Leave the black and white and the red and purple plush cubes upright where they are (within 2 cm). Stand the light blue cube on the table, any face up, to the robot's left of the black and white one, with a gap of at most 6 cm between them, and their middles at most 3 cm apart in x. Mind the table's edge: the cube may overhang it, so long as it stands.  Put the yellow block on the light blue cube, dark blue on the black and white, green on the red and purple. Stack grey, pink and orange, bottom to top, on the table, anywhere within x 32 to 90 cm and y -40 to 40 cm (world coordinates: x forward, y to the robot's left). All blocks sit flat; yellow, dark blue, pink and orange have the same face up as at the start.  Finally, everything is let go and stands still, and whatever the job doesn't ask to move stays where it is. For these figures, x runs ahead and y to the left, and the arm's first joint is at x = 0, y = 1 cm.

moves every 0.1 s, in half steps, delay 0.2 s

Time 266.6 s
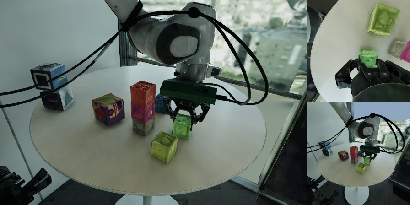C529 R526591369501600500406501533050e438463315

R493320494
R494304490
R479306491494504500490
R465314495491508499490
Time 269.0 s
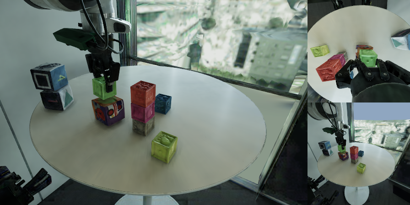C529 R461569385498600500425499566050e407442298

R510494509499504496490
R510494509499504496490
R509494507
R509494505
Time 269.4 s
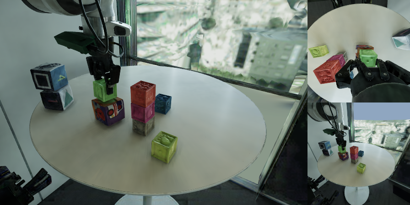C529 R461569385499600500425499566050e407442299

R508498503
R504500500
R504502499
R501504497
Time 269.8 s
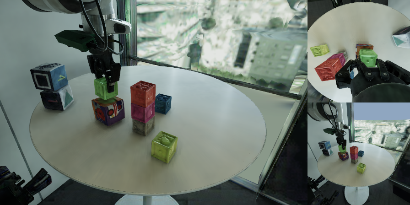C529 R462568386501600501426500567050e407442299

R501504497
R499504498
hold
hold
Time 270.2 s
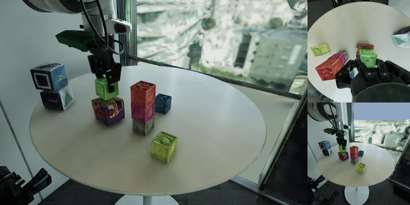C529 R462568386501600500426500567050e407442299

hold
hold
hold
hold
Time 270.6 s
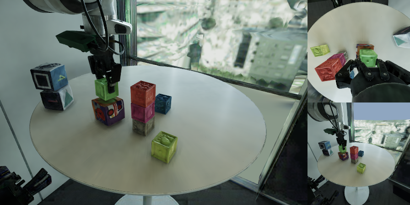C529 R462569386500600500426500567050e408442300

R498516501
R496530501
R499530503
R500524504
R502514506
R503506507
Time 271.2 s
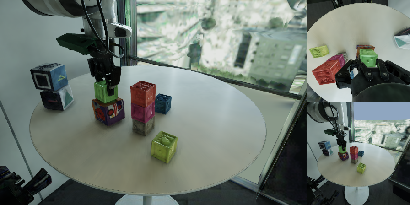C529 R461572385499600497426501567050e408443301

R504502509506502498490
R502502506
hold
R497504499
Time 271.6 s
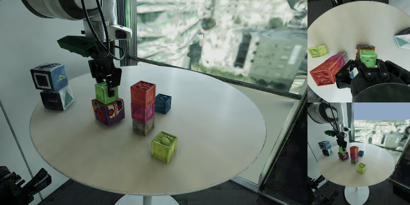C529 R462572386500600499426501567050e409443302

R497504497
R497502497
R497500497
R497500497
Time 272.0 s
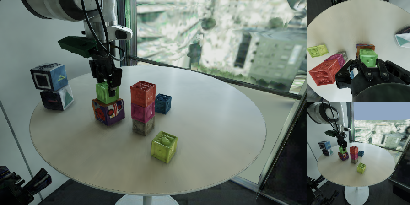C529 R462573387500600500426501567050e409443302

R497498497
R497498497
R497498497
R497498497
R497498499
R497498499
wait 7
R500498500500498500538
R500498500500498500538
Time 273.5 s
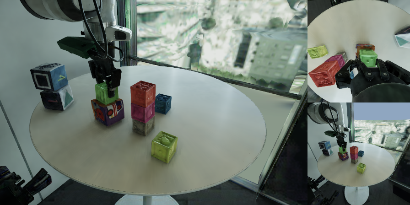C529 R462573386500600500427500568050e408443301

R500498500500498500538
R500498500500498500530
R496466501500498500520
R493434503500498500511
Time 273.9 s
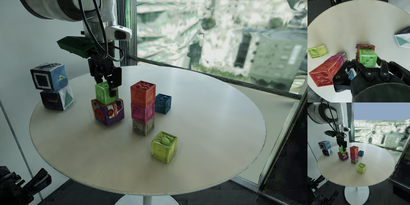C529 R462572386500600500427500568081e408442300

R461394516498490501500
R433362527498482501500
R389378547497468499500
R358406559497458499500
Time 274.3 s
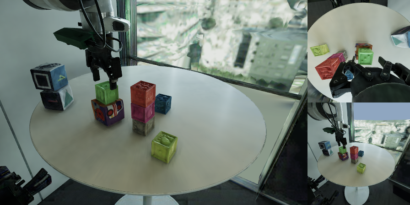C529 R456559389500600501423499564087e404441295

R337450568496452500500
R333482572494448500500
R336502575494448500500
R341510577494448500500
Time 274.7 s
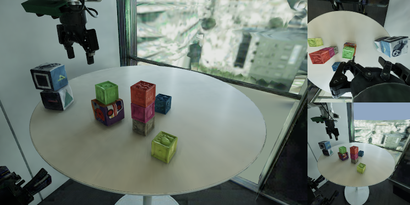C529 R434550398501600502412500547087e398439291

R367522571494458500500
R391534566494468500500
R440532548494480500500
R478524537496490500500
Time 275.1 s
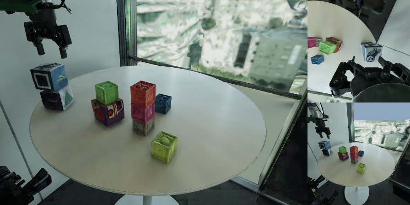C529 R410551406500600502403500525087e395440294

R503514529
R512506523
R513504521
R513504521
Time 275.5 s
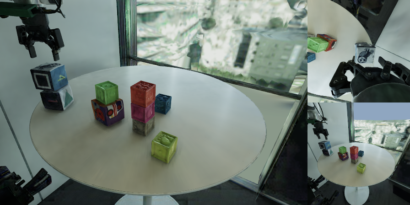C529 R406553408499600501402499522087e396441298

R511504517
R511506511
R507504506
hold
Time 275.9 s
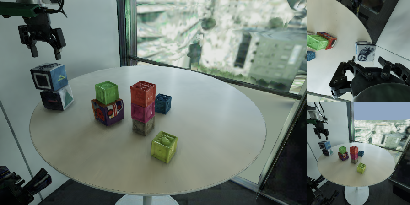C529 R407554410500600501402500521087e396441300

hold
R498496494
R497496493
R497496493
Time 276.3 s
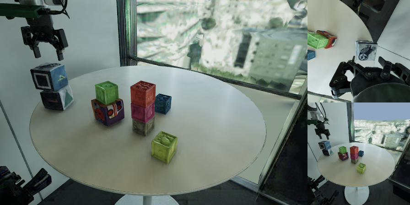C529 R408554411500600500402500521087e397441301

R498496494
R498496494
R499496496
R499496496
R499496496
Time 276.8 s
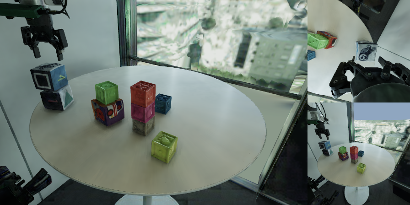C529 R407554411500600500402500521087e397441301

R499498496
hold
hold
R499504498
R499504498
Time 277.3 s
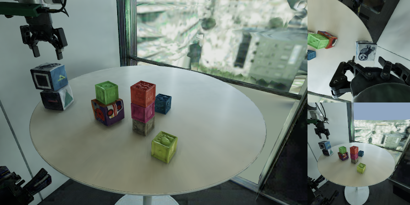C529 R407554411500600500402500521087e396441301

R499504498
R497514493500504500500
R496524489500508500500
R495538493500508500500
R497546499
R500552506
R500554511
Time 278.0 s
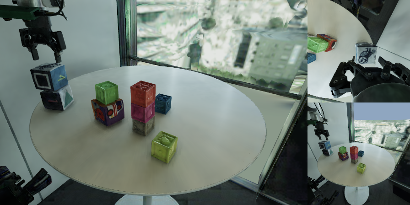C529 R406557408500600498403501524087e396441301

R502554510
R502552510
R502538510
R501526513
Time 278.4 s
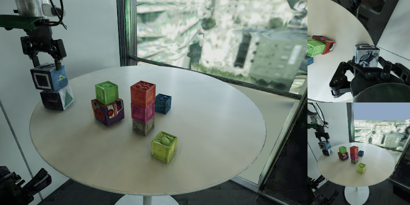C529 R406564407500600498403501524087e397442303

R502514514
R502510516
R502508514
R502508514
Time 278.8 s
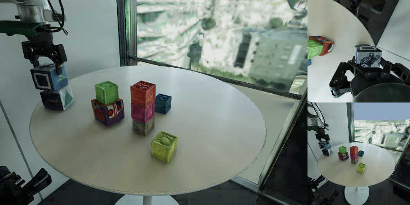C529 R406566407500600498403500524087e397443304

R501508513
R501508508
R500506504
hold
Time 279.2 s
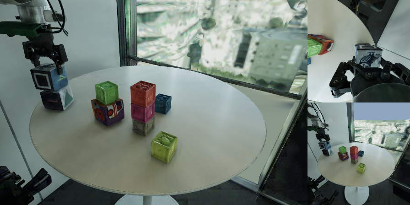C529 R407567408500600500403500524087e398443305

hold
hold
hold
hold
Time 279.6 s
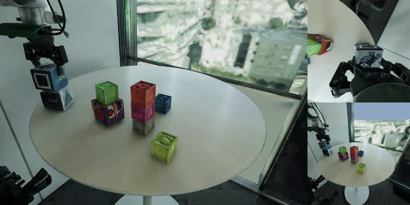C529 R406567409500600500403500524087e398443305

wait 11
R500498500500500500460
R500498500500500500460
R501498497500500500460
R501500497500500500460
R494476502500498500460
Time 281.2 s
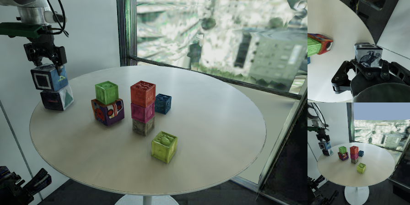C529 R406567409500600500403500524074e398443305

R489454509500498500460
R474426521500496500490
R463406530498494501490
R449400540498492501490
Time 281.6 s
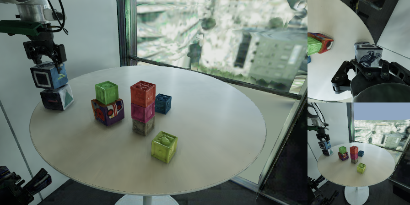C529 R406563411501600501403500524074e397442304

R443402545496492501490
R435416552496490501490
R431428560496490501490
R436484560496490501490
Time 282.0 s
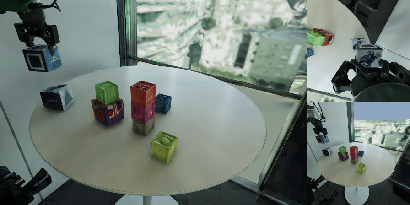C529 R399547417501600502402501520074e395442303

R442538560494490502490
R457592549493492503490
R469622541493494503490
R480632536
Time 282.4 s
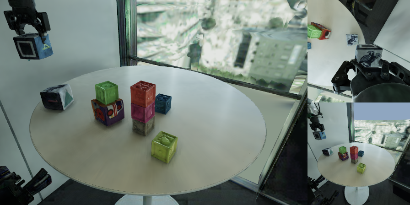C529 R390545423501600501401501515074e395444307

R484630530
R486626525
R488624518
R490620513
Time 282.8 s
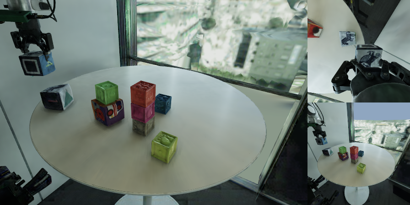C529 R388564426501600499401501513074e396449318

R492616507
R495582504
R497548503
R499520503
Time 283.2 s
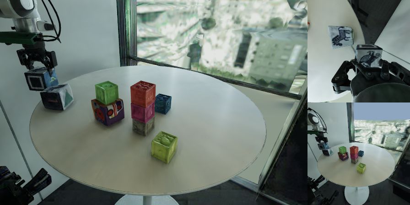C529 R387580428501600499401501513074e397454325

R499506503
R499502503
hold
hold
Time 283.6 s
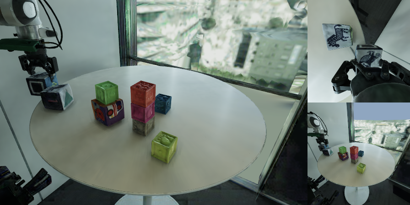C529 R387582428500600499401500513074e397455327

R500504500
R499504498
R501504497
R501504497
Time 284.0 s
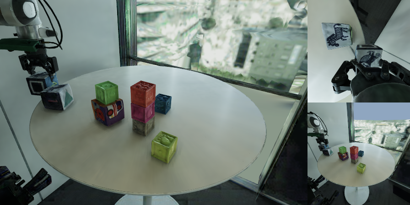C529 R387582428500600500401500513074e397455327

R499504498
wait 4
R516504491
R531508481
R529510482
R522510485
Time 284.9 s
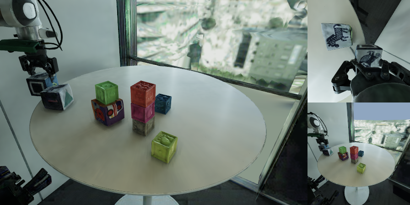C529 R388584427500600500401501514074e397455327

R511510489
R506512493
R505508496
R505506496
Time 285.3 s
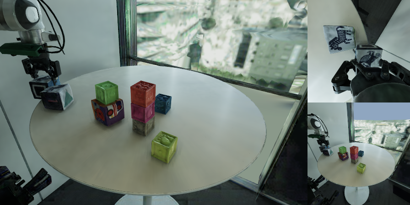C529 R390586426501600500401501515074e398455327

R506504498
R506504498
R504504499
R504504499
R504504499
R504504499
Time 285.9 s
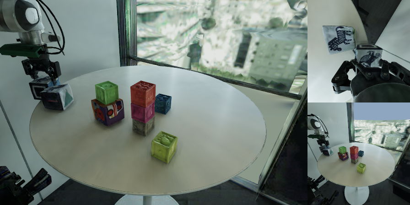C529 R390586426501600500401501514074e398455327

hold
hold
hold
hold
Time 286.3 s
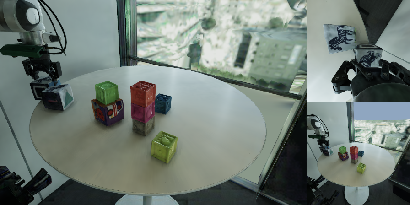C529 R391586426501600500401501513074e398455327

hold
hold
hold
R497500499500502500514
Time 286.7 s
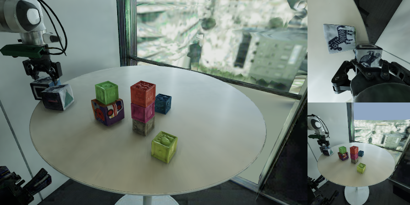C529 R391587425500600500401500513074e398456327

R497500499500502500514
R497498499500502500514
R498498501502502499508
R500474500
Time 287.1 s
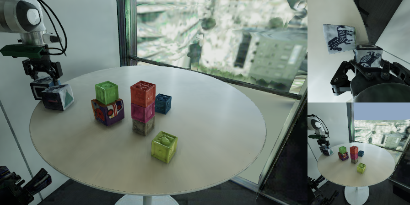C529 R391587425500600499401500513088e398456327

R499454498
R500422496
R501396493
R524366486
